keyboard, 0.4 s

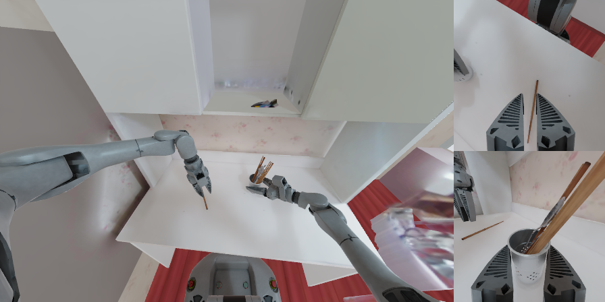R 157 643 491, -68 37 63, 68 0 73, 100. L -120 610 399, 16 98 -6, -85 11 -51, 34. Base. Camera 699, -1 62 78, 100 1 0

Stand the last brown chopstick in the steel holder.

R> x4 L> a9 r4 w9 i2 e4 j4 x4
